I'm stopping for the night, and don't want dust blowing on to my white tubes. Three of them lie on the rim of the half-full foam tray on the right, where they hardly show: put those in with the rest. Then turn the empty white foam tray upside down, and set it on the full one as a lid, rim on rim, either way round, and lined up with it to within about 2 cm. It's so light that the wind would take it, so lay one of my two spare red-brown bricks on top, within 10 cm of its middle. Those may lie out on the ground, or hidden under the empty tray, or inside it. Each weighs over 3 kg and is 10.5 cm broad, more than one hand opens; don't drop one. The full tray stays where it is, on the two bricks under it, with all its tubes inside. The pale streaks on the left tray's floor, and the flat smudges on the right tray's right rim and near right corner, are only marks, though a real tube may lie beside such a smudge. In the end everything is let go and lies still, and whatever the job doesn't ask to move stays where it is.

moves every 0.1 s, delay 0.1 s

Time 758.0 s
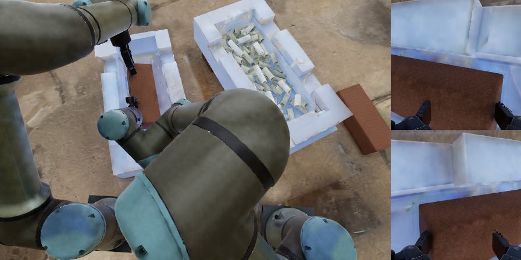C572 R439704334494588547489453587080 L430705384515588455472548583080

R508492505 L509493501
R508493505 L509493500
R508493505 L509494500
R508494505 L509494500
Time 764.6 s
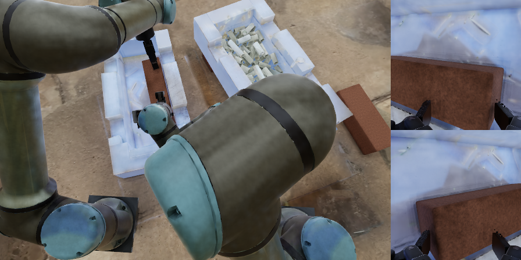C572 R462705338494588548490452587080 L450706389515588454472548583080

R484509495 L481505496
R490506497 L488502499
R496503498 L494499500
L499498501
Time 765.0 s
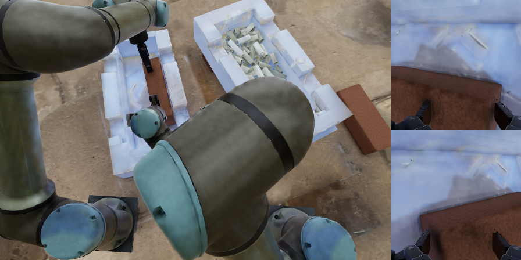C572 R458707337494588548489452587080 L446708387515588454472548583080

L499498501
L499498501
L499498501
L499499501
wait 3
R501501501 L501500501500499500500
R501501502500499499500
R502502503500498499500 L502501501499498500500
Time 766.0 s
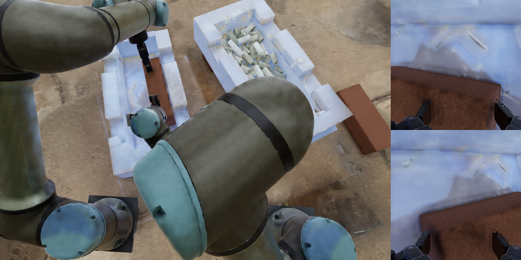C572 R458708337494588548489452587080 L445707388515588455471548583080

R502502503 L503501500499497500500
R501501504 L502502499
R500501502 L501502497
R499500503 L500502497
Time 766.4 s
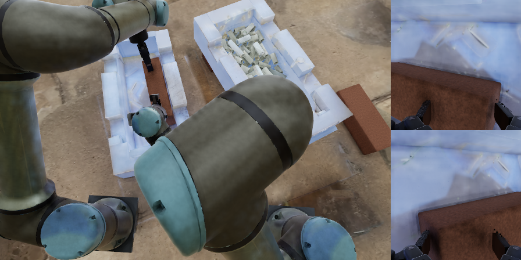C572 R458708338494588548488452587080 L446707388516588455469548582080

R499499503 L501501497
R499499503 L501501498
R499498503 L501500498
R499497503 L501501498
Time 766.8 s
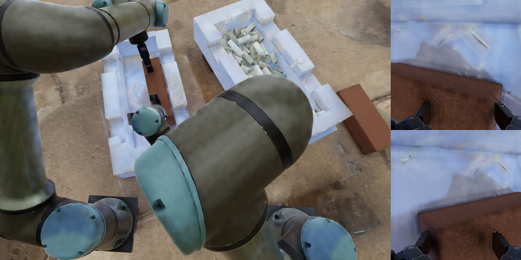C572 R458708338494588547487452587080 L446708387516588455469548582080

R499497503 L502500499
R499497503
R499497503
R499497503
R499497503
R499497503
R499497503
R499497503
R499497503
R498497503 L501500499
R498496504
R498496504
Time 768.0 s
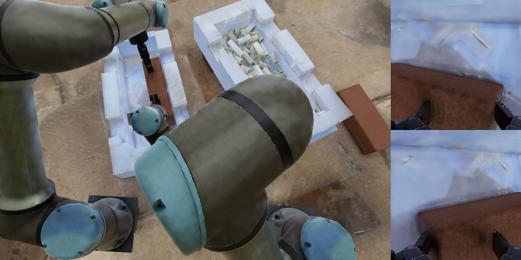C572 R458708338494588547487453587080 L446708387516588455469548582080

R498495504 L501500498
R498495504 L501501498
R498495504 L501501498
R497495504 L500501498
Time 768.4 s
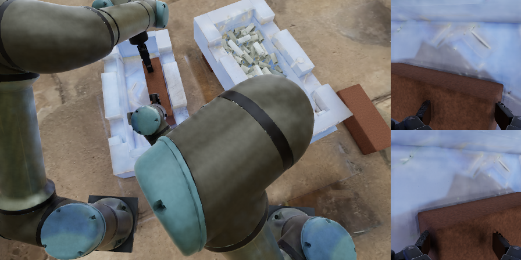C572 R458708338494588547487453587080 L446708387517588455469548582080

R496495504 L499501497
R495495503 L498500497
R493494503 L496500496
R492495502 L495500496
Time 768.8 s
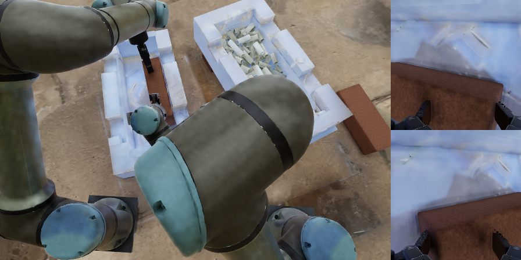C572 R458708338495588547487453587080 L446708387517588455469548582080

R492495502 L494501496
R493495502 L495501496
R494496503 L494501496499501500500
R494496503 L494501496
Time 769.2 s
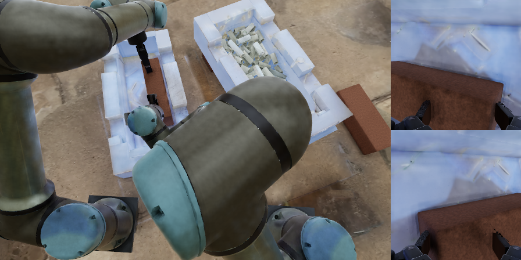C572 R456707338494588547487453587080 L445708387517588455470548582080

R493496503 L494501496
R493496502 L494501496
R493496502 L494501496
R494497502 L494501496
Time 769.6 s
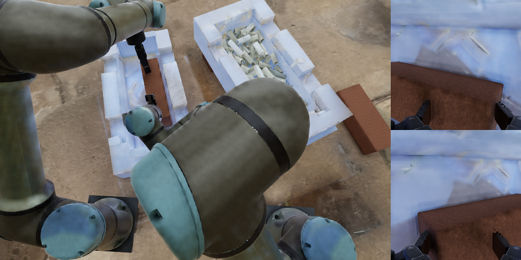C572 R454707337494588547487453587080 L443708386517588455470548583080

R493497502 L494501496
R493497502 L494501496
R493496502 L494500496
R494497502 L494500496
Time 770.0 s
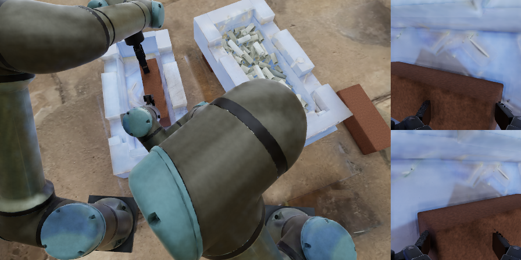C572 R453707337494588547487453587080 L442708386517588455470548583080

R493497502 L494501496
R493497502 L494501496
R493497502 L494501496
R494497502 L494500495
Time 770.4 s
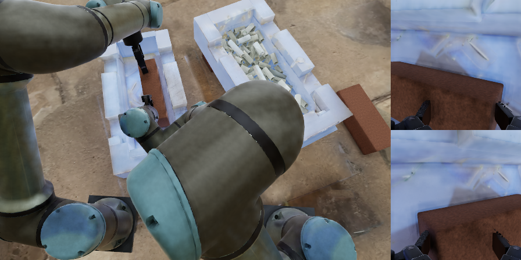C572 R451707336494588547487453587080 L440708386517588455470548583080

R494497502 L494501496
R495496502 L495501496
R495497502 L496501497
R495497502 L496501496499501500500
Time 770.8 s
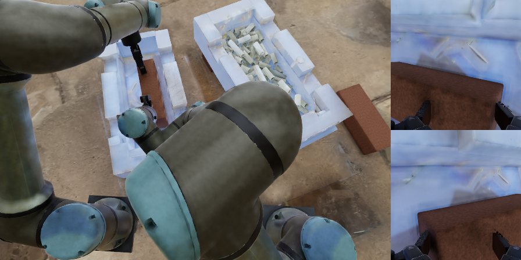C572 R450707336494588547487453587080 L439707385517588455470548583080

R494497502 L496501496
R495497502 L496501496
R495497502 L496501496
R495497502 L495501496
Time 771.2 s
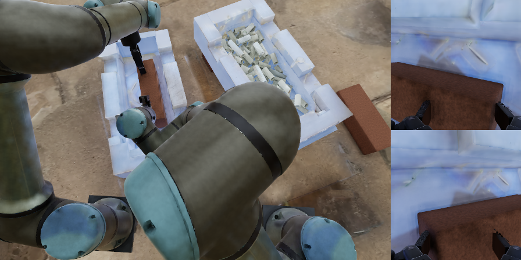C572 R449707336494588547487453587080 L439707385516588455471548583080

R495497502 L496501496
R495497502500501501500 L496501496
R495497502 L496501496
R495497502 L495501496
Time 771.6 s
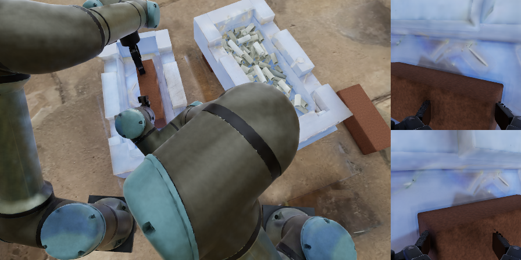C572 R448707336495588547488453588080 L438707385516588455471548583080

R495496502 L496501497
R495497502 L496501497
R495497502 L495501496
R495497502 L495501496
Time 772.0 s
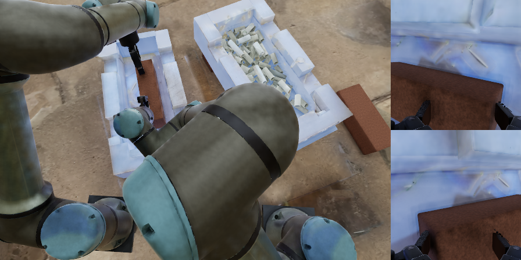C572 R447707335495588547488453588080 L437707385516588455471548583080

R496497502 L496501496
R497497503 L497501497
R497497503 L497501497
R498497503 L497501497
R498497503 L498501497
R498497503 L498501497
R498497503 L498501497
R498497503 L498501497
R498497503 L498501497
R498497503 L498501497
R498497503 L498501497
R498497503 L498501497
R498497503 L498501497
R498498502 L498500498
R499499500 L498499500
R500499498 L498499501
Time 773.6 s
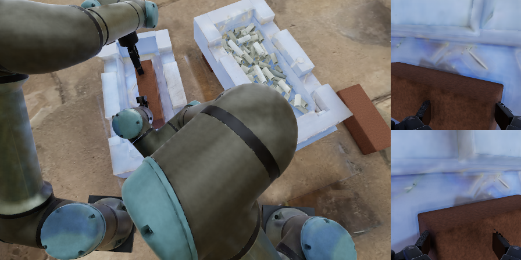C572 R447707335494588547488453588080 L437707385516588455471548583080

R500500497 L498499502
R501488496 L498488503
R500474497 L498476503
R503453498 L500462500501502500500
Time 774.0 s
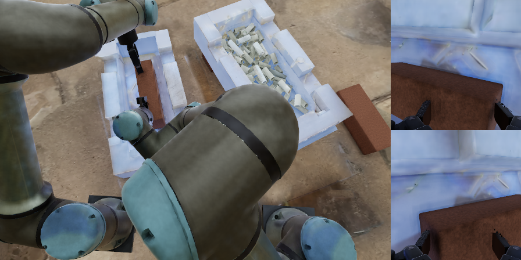C572 R447703334494588547488453587080 L436703385516587454471549582080

R506443499 L501457496502504500500
R517434505501500500478 L502469493504511499500
R525434511500500500478 L502485492505517497500
R530454511502492499468 L502496493506521496500
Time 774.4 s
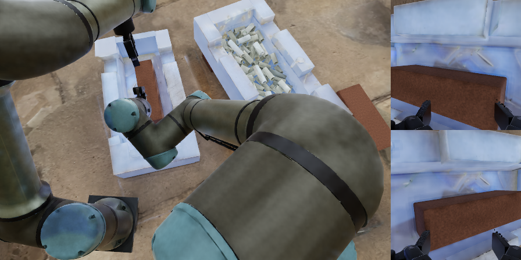C572 R452682335494588548488452587065 L437692383512589456482546587080

R529475507503484499483 L502496493506521497500
R522495503506473498487 L502497492507521497500
R514498503507468498500 L502498490507521497500
R510502501508464498494 L503498489506521497500
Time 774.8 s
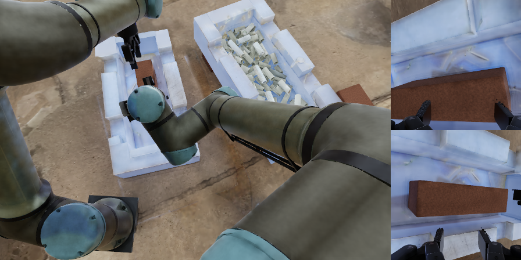C572 R461676337482585549464448577045 L438690380505592461508538592080

R511502501508464498500 L503498489506521497500
R512503500508464497494 L504499489506522497500
R512504500508464497500 L503499489507521496500
R512506500508464497494 L504499489507521497500
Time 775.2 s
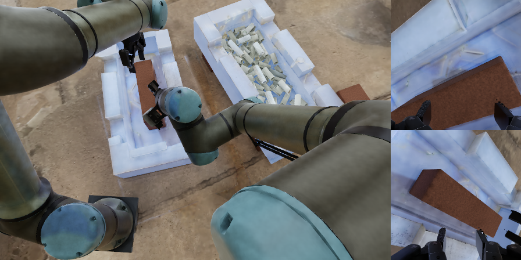C572 R465677337463582545432444547039 L440690376499595468534531589080

R513507500508464498500 L503499489507521497500
R513509500508464498494 L504500489506521497500
R514510499507464498500 L503500489506521497500
R514510499507464497494 L504499489506521497505
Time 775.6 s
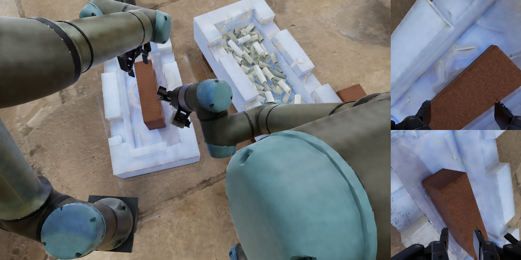C572 R470680337447579532418443506033 L441690372496597476557522579080

R514510500508464497500 L504499489507521497505
R512508502508464498494 L504499489506521497505
R511507503508464498500 L503500489506521497500
R510507503508464498494 L504499490506521497500
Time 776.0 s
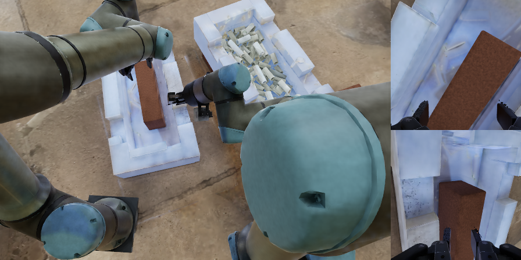C572 R474684337440579513423447464027 L442689368495599485577513562085

R509507504508463497500 L504499489507521496500
R508507505508464498494 L504499489507521496500
R508507506508464498500 L503499489507521497500
R509512518512467503484 L504499489506521497500
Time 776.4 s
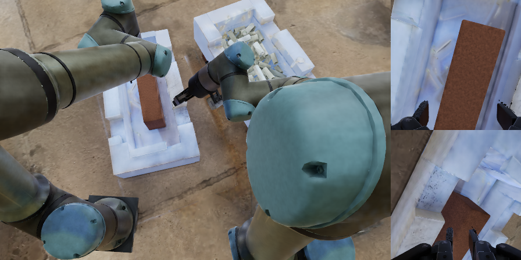C572 R477686338441580495443454432022 L444689364497600494590505543085

R508515530515470507487 L504499489506521497500
R502514535514478510480 L503500493504514498500
R496508531510485509492 L501500497502506499500
R496503519505493505493
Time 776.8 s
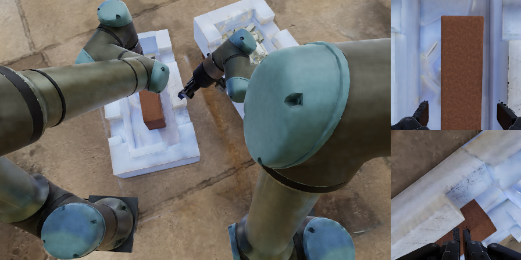C572 R479692349437576487477465409000 L445688361500600501597500522085

R499501509502497502500
hold
hold
hold
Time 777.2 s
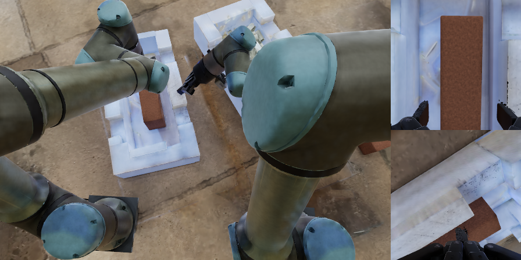C572 R478692351436576486480466408000 L445689361500600501597500522085

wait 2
L500512500
L501524499
L501535498
L501536498
L501534499
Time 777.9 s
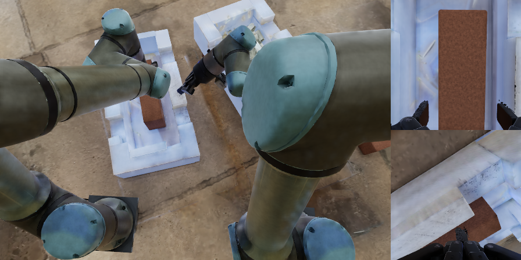C572 R479692351436576486480466408000 L445698361500600501597500522085

L500531499
L500528499
L500528499
L500527499
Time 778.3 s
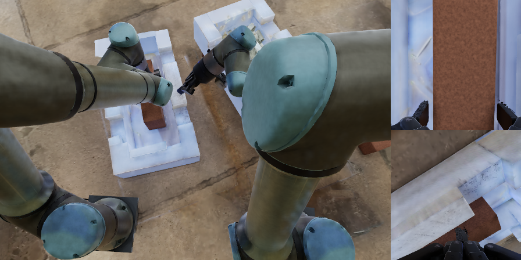C572 R479692351436576486480466408000 L445709361500600501597500522085

L500526499
L500516499499500500460
L500507499499500500460
L501501500499500500460
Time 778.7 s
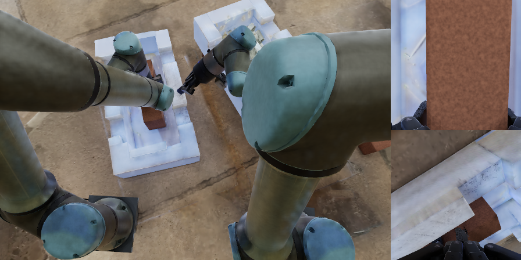C572 R479692351436576486480466408000 L446715361500600501597500522080

L499501500499500501460
L499501500499500501460
L499501500500500501460
L499501501
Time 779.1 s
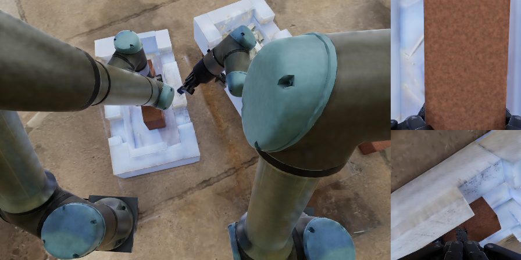C572 R479692351436576486480466408000 L446715361500600500597500522077

L500500501
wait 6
L500499502
L500499502
L500498502
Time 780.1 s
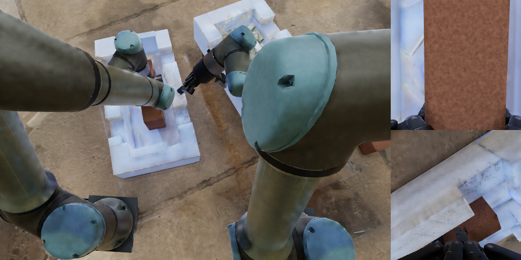C572 R479692351436576486480466408000 L446715361499600500597501522077

L501498503
L501498503
L501498504
L501498504
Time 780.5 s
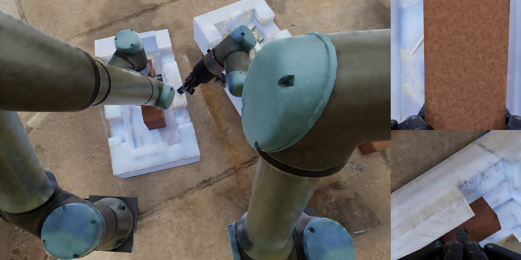C572 R479692351436576486480466408000 L446715361499600499597501522077

L501498504
L501498503
L501498503
L501498503
L501498503
L501498503
L501498503
L501498504
L501497504
L501497505
L502496505
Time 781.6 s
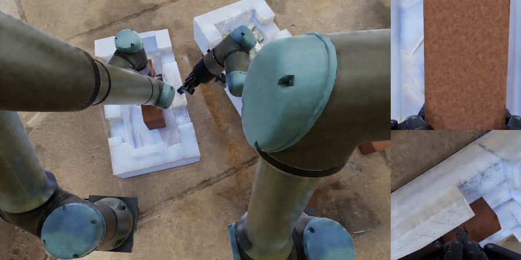C572 R479692351436576486480466408000 L446714361499600499597501522077

L502496505
L502496505
L502496505
L502496505
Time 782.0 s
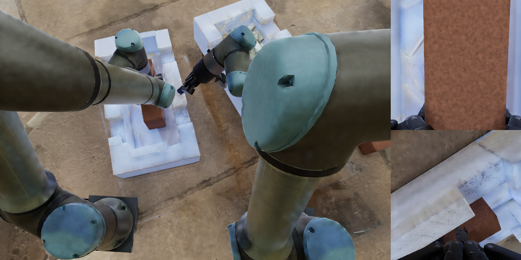C572 R479692351436576486480466408000 L446714361499600499597501522077

L502493505
L502491505
L502486504
L502484503
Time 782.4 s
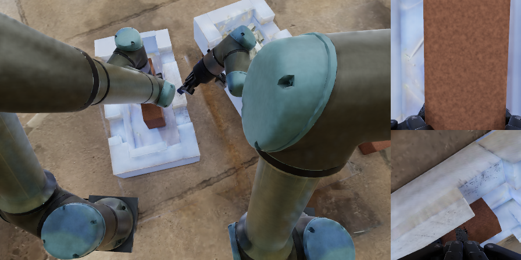C572 R479692351436576486480466408000 L446713362499600499597501522077

L501478503
L501475502
L501469503
L501466503
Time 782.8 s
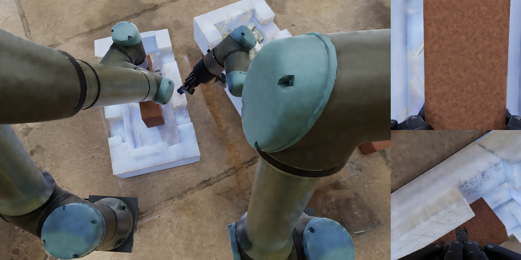C572 R479692351436576486480466408000 L446705361499600499597502522077

L501460503
L501457502
L498452503502499499490
L495450503
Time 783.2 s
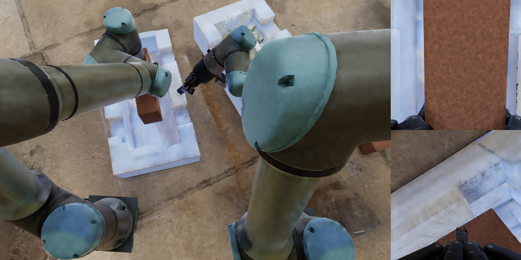C572 R479692351436576486480466408000 L445691360499600499597501522077

L479455506
L467462509
L452478512
L450488512
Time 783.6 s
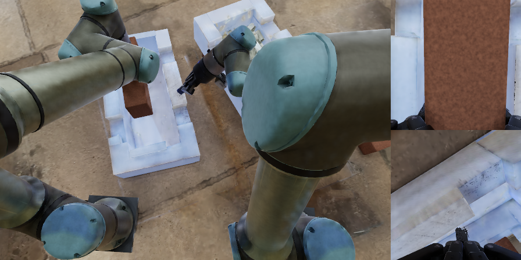C572 R479692351436576486480466408000 L434678362499600499597501523077

L447496513
L447497513
L447497513
L447497513
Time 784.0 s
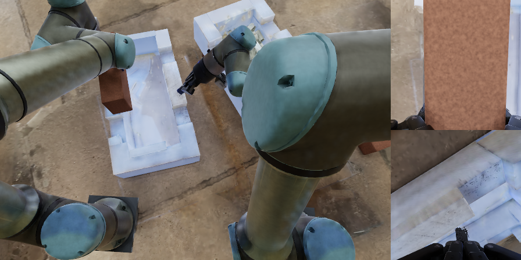C572 R479692351436576486480466408000 L414678365500600500597501523077

L446497513
L446497513
L446497512
L446497513
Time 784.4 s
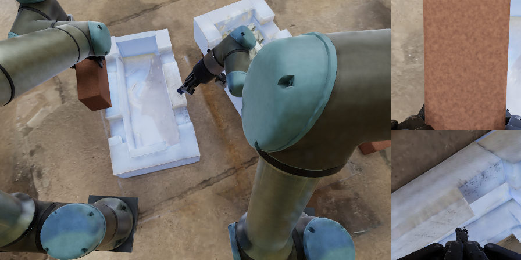C572 R479692351436576486480466408000 L395678369500600500597500523077

L446497514
L446497513
L446497513
L445497513
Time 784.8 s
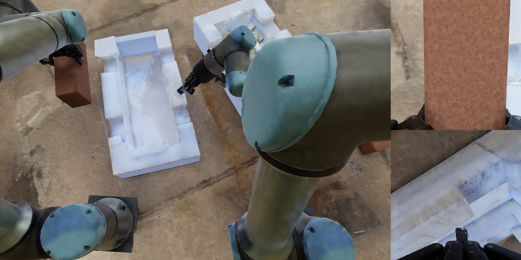C572 R479692351436576486480466408000 L375678372500600500597500523077

L447503513
L449509512
L460522510
L469530509
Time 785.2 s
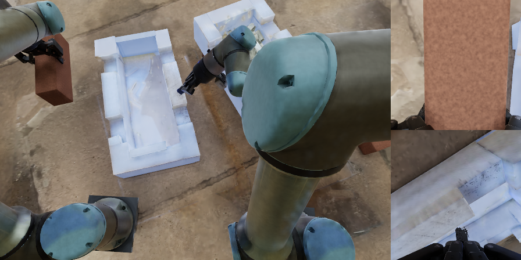C572 R479692351436576486480466408000 L357682376500600500597500523077

L485537506
L491537505
L498535504
L499535503
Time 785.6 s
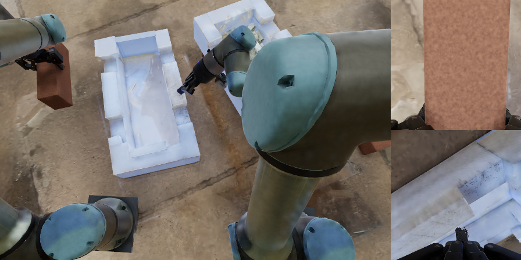C572 R479692351436576486480466408000 L353697376500600500597500523077

L500530503
L500528503
L500524503
L500523503
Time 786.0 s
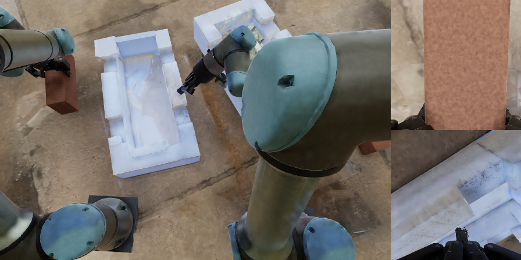C572 R479692351436576486480466408000 L353707376500600500597500523077

L500519503
L500517503
L499513504
L500510504
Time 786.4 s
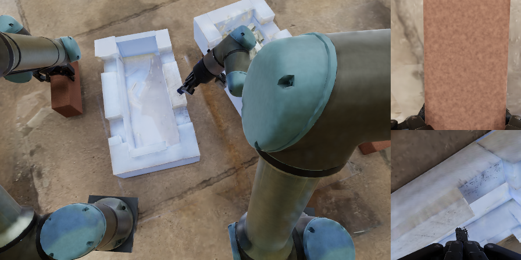C572 R479692351436576486480466408000 L353715376500600500597500523077

L500506504
L500504504
L500501504
L500499504
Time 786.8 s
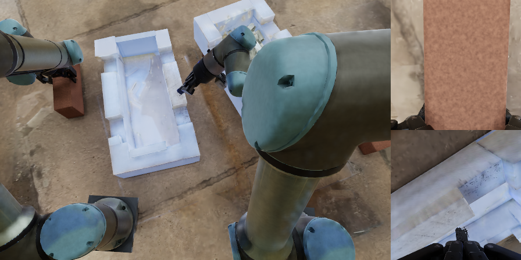C572 R479692351436576486480466408000 L353718376500600500597500523077

L500498503
L500498503
L500498503
L500497504
L499497504
L499497504
L500498504
L500499504
L500500504
L499501504
L499500504
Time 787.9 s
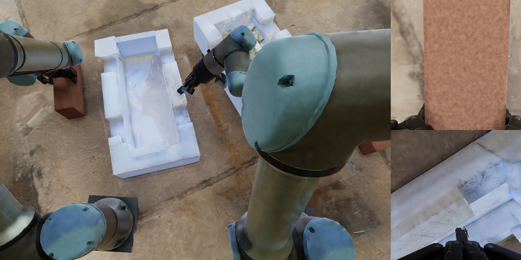C572 R479692351436576486480466408000 L353719376500600500597500523077

L499499504
L500498504
L500498504
L500498504
L500498504
L500499503
L500500500
